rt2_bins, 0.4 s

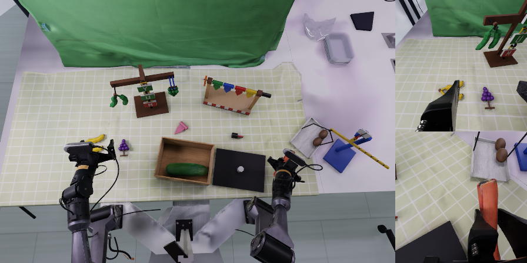R 187 -434 68, 51 -42 -75, -62 -78 2, 29. L 253 312 192, 82 0 -57, 0 -100 0, 97. Camera 22 1 1045, 30 -7 -95, -4 -100 6

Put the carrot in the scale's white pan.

0 132 117 129 133 116 117 207 128 128 128 128 128 128 0
